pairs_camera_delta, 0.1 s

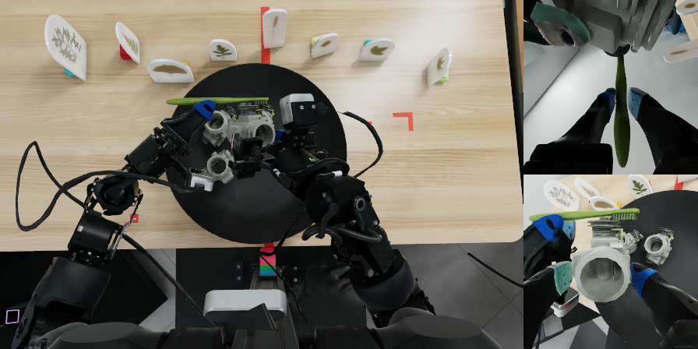R -15 -61 622, -55 -47 69, 82 -13 56, 59. L -82 -109 618, 73 -68 0, -18 -20 96, 14. Camera 850, -1 -12 -99

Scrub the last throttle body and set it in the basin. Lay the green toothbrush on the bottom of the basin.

R: position x=+0 y=+0 z=+0 rotation rx=+0.0 ry=+0.0 rz=+0.0 grip=-41 | L: position x=-6 y=+0 z=-3 rotation rx=-0.3 ry=-0.4 rz=+0.0 grip=-14
